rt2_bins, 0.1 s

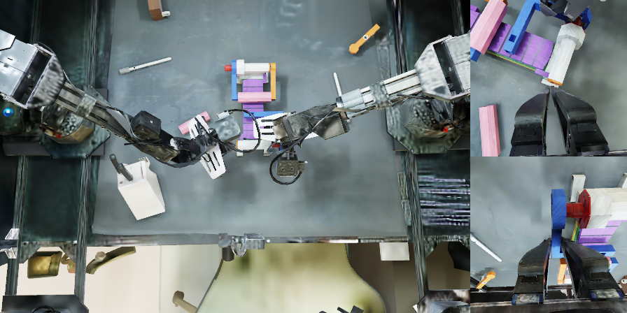R -30 -84 70, 25 0 -97, 0 100 0, 12. L -81 46 67, 20 -58 -79, -91 -40 6, 0. Camera -291 28 1039, 18 1 -98, -1 -100 -1

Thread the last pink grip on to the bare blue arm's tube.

0 128 130 128 128 128 128 255 128 128 128 128 128 128 255
